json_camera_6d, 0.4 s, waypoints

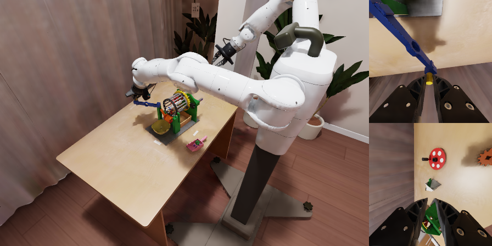R 175 -351 1286, -66 52 53, 70 68 21, 17. L -267 -141 1158, -35 37 86, -71 49 -50, 14. Camera 856, 0 -72 -69
{"right": {"position": [0.175, -0.351, 1.286], "rotation": [0.253, -0.515, 0.819, 0.704, 0.678, 0.209], "gripper": 0.017}, "left": {"position": [-0.267, -0.141, 1.158], "rotation": [0.611, 0.786, -0.091, -0.711, 0.494, -0.501], "gripper": 0.014}}

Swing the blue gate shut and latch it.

{"right": {"position": [0.176, -0.351, 1.286], "rotation": [0.252, -0.515, 0.819, 0.704, 0.679, 0.209], "gripper": 0.017}, "left": {"position": [-0.269, -0.134, 1.148], "rotation": [0.630, 0.774, -0.069, -0.683, 0.509, -0.524], "gripper": 0.000}}
